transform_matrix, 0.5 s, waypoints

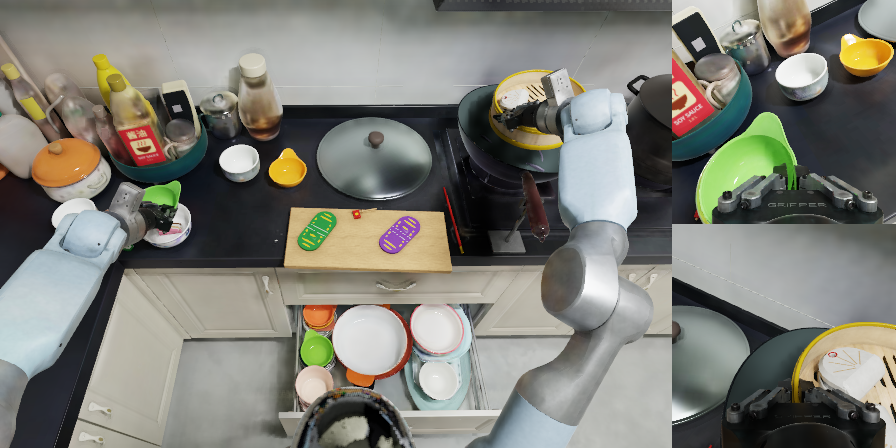R 800 -384 229, 75 21 -62, 41 -89 20, 9. L 586 402 127, 73 -7 -68, -36 -89 -29, 8. Camera 2 18 891, 58 0 -82, 0 -100 0
right matrix: 0.513 0.411 0.754 0.800 0.407 -0.889 0.208 -0.384 0.756 0.200 -0.624 0.229; gripper: 0.009
left matrix: 0.579 -0.361 0.731 0.586 -0.458 -0.886 -0.075 0.402 0.674 -0.291 -0.679 0.127; gripper: 0.008

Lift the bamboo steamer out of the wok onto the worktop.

right matrix: 0.468 0.472 0.747 0.779 0.447 -0.856 0.261 -0.334 0.762 0.212 -0.612 0.256; gripper: 0.000
left matrix: 0.583 -0.352 0.732 0.641 -0.448 -0.891 -0.071 0.390 0.677 -0.287 -0.677 0.128; gripper: 0.000
